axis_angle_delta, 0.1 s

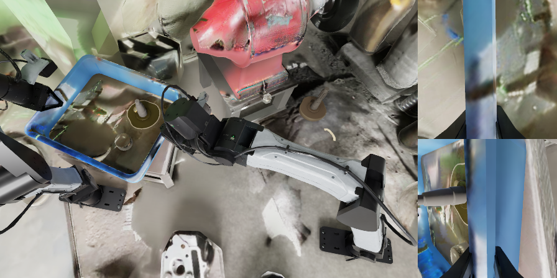R 173 173 225, 34 69 -64, -15 -63 -76, 17. L 205 501 211, 33 -22 -92, -21 -97 16, 18. Camera -88 15 806, 40 7 -91, 18 -98 0

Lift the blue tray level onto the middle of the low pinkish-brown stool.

right position: 1.1 -1.2 -2.5; rotation: -0.77 -0.42 -0.48 6.3; gripper: 0.0
left position: 0.3 -2.1 -2.1; rotation: -0.97 0.23 0.09 8.1; gripper: 0.0
